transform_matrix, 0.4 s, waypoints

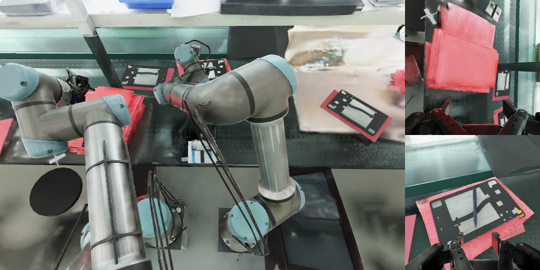R 732 40 96, 52 -15 -84, -26 -97 1, 53. L 331 375 342, 50 2 -87, 86 4 50, 88. Camera -117 -23 930, 50 3 -87, 4 -100 -1
right matrix: 0.813 -0.262 0.520 0.732 -0.217 -0.965 -0.147 0.040 0.540 0.007 -0.842 0.096; gripper: 0.053
left matrix: -0.045 0.865 0.500 0.331 0.999 0.040 0.021 0.375 -0.002 0.500 -0.866 0.342; gripper: 0.088

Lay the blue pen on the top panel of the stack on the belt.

right matrix: 0.814 -0.261 0.519 0.689 -0.216 -0.965 -0.146 0.052 0.539 0.007 -0.842 0.117; gripper: 0.060
left matrix: -0.047 0.865 0.500 0.331 0.999 0.042 0.021 0.375 -0.002 0.500 -0.866 0.341
